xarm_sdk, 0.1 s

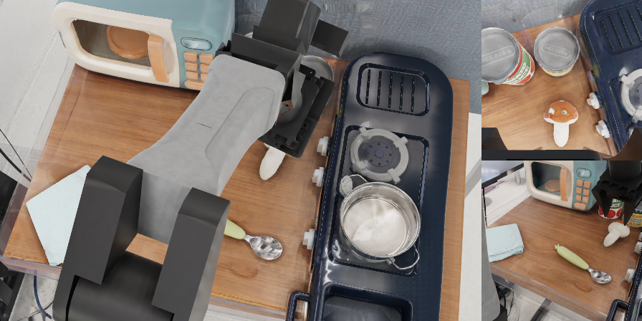R 366 -80 82, 39 -14 -91, -33 -95 1, 48. Camera -26 -103 822, 44 7 -90, 17 -99 0
arm.set_servo_cartesian([366.5, -80.1, 82.2, 179.6, -24.3, -18.9])
arm.set_gripper_position(556)

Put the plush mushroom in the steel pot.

arm.set_servo_cartesian([367.2, -79.7, 74.0, 179.7, -24.1, -18.8])
arm.set_gripper_position(551)
